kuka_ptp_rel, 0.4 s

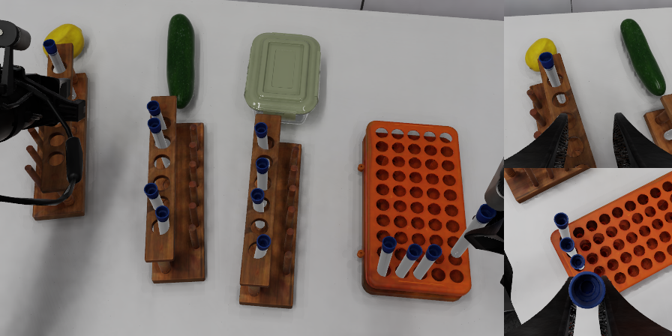R joints -12 80 -50 32 59 -84, 269 -237 183, 22 44 -87, 89 -46 -1, 11. L joints -8 90 -46 -21 -1 20, 418 257 167, 76 -9 -65, -10 -99 1, 29. Camera 11 -25 739, 49 5 -87, 9 -100 0

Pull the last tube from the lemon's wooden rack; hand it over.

R: PTP_REL {A1 0.27, A2 1.80, A3 3.48, A4 2.06, A5 -4.52, A6 -3.35}
R: GRIP(0.0)
L: PTP_REL {A1 3.39, A2 6.87, A3 -2.18, A4 15.92, A5 -7.21, A6 -15.51}
L: GRIP(29.4)
